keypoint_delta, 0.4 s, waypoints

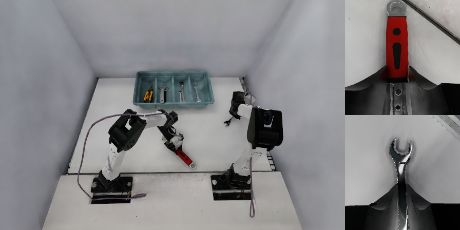R 430 834 525, 52 73 45, 66 0 -75, 15. L 45 833 275, 58 46 -67, -75 -2 -67, 34. Camera 852, 1 85 53, 100 -1 0

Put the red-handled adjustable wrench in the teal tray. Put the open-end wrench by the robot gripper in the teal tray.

R499468497504505487485505509 L492467497534506531482504488
